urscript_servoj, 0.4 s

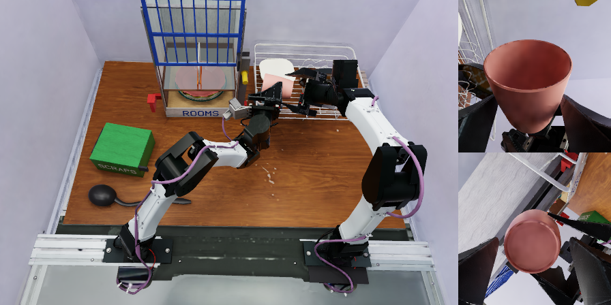R joints 5 102 83 -25 -31 104, 466 -144 220, 58 56 -59, -77 14 -62, 85. L joints -51 129 81 60 -44 -85, 461 -107 215, 98 -10 15, -14 8 99, 71. Camera -168 68 934, 49 -3 -87, 1 -100 5
servoj([0.0913, 1.7840, 1.4572, -0.4369, -0.5428, 1.8185]) # right
rq_move(1) # right
servoj([-0.8937, 2.2571, 1.4156, 1.0396, -0.7630, -1.4829]) # left
rq_move(42) # left

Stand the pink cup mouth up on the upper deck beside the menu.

servoj([0.0914, 1.7797, 1.4469, -0.4231, -0.5423, 1.8180]) # right
rq_move(0) # right
servoj([-0.8937, 2.2571, 1.4156, 1.0404, -0.7630, -1.4829]) # left
rq_move(164) # left
